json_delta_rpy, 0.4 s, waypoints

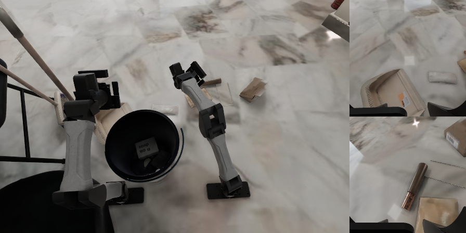R 578 -134 98, 59 -60 -54, -80 -53 -28, 61. L 337 250 307, 75 -2 -66, -2 -100 1, 73. Camera -95 -13 951, 47 0 -88, -5 -100 -2

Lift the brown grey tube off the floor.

{"right": {"position": {"x": 6.6, "y": -0.4, "z": -20.2}, "rotation": {"roll": -0.8, "pitch": -0.2, "yaw": -1.4}}}
